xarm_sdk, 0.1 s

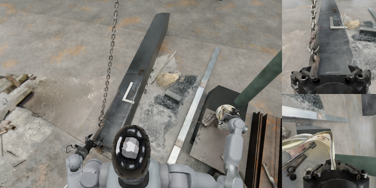R 555 -735 277, 75 -36 -55, 46 -31 83, 9. L 303 331 156, 79 -21 -57, -25 -97 1, 97. Camera -105 -39 1382, 56 3 -82, 6 -100 0
right.set_servo_cartesian([555.4, -735.0, 276.9, 123.7, -3.7, 61.8])
right.set_gripper_position(80)
left.set_servo_cartesian([303.5, 331.3, 156.4, 178.7, -55.2, -13.2])
left.set_gripper_position(850)

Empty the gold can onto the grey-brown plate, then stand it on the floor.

right.set_servo_cartesian([552.0, -771.5, 278.0, 121.4, -3.5, 59.5])
right.set_gripper_position(0)
